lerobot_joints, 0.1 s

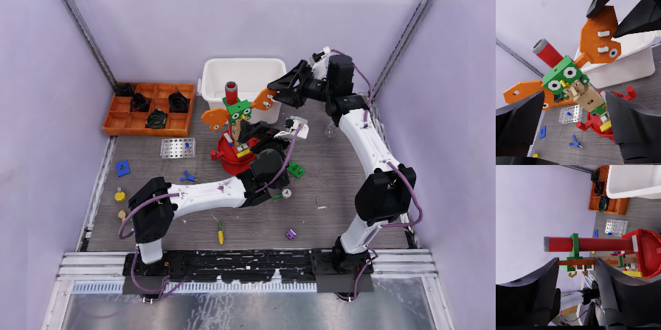R joints 9 99 95 -14 -45 60, 435 -82 354, 54 81 -21, 13 -33 -94, 51. L joints -69 105 80 43 -76 54, 315 -26 334, 99 14 7, 16 -80 -58, 86. Camera -171 7 968, 49 -1 -87, -1 -100 0
{"right_j1.pos": 9.4, "right_j2.pos": 98.8, "right_j3.pos": 94.6, "right_j4.pos": -14.3, "right_j5.pos": -44.8, "right_j6.pos": 59.8, "right_grip.pos": 59, "left_j1.pos": -69.0, "left_j2.pos": 104.8, "left_j3.pos": 79.5, "left_j4.pos": 43.4, "left_j5.pos": -76.4, "left_j6.pos": 53.9, "left_grip.pos": 99}

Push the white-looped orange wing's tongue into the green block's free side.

{"right_j1.pos": 8.5, "right_j2.pos": 100.0, "right_j3.pos": 96.8, "right_j4.pos": -14.7, "right_j5.pos": -45.8, "right_j6.pos": 59.1, "right_grip.pos": 42, "left_j1.pos": -69.0, "left_j2.pos": 104.8, "left_j3.pos": 79.5, "left_j4.pos": 43.4, "left_j5.pos": -76.4, "left_j6.pos": 53.9, "left_grip.pos": 100}
